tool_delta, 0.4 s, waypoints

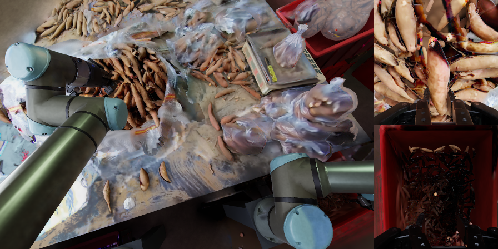R 843 997 18, 0 100 0, -35 0 94, 50. L -285 531 415, 15 84 52, -60 -34 72, 27. Camera 1536, -1 92 39, 100 1 0

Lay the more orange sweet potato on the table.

R500500500500500500501 L480362457505525462473
